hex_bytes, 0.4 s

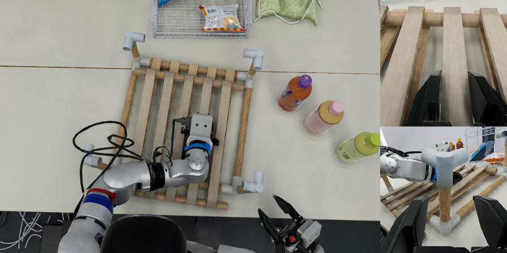R 180 836 42, -62 -4 78, 76 19 62, 46. L 34 907 277, 12 45 89, 99 1 -14, 24. Camera 947, 0 96 26, 100 0 0

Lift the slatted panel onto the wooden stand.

8028038038008008007128097F9804800800800E68
